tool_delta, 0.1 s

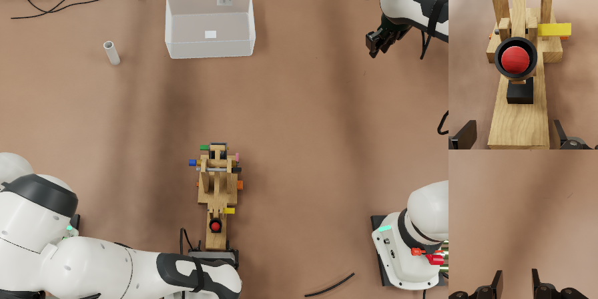R 421 823 683, 0 100 0, 90 0 43, 35. L -42 1128 214, 1 65 76, 100 1 -2, 81. Camera 1154, -1 91 42, 100 1 0

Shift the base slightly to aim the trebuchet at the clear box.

R500500500500500500501 L496505505498502501499
